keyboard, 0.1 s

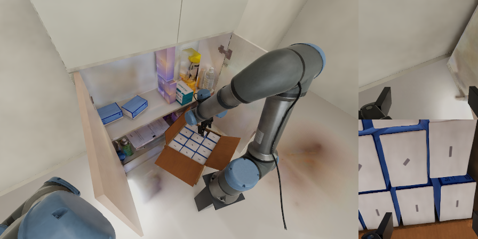R 294 841 573, 28 94 -18, 62 -3 78, 88. L -579 354 309, -14 88 46, 96 1 28, 88. Camera 1222, 10 78 62, 99 -13 0

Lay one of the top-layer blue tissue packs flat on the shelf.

R> d6 f10 s9 k1 q1
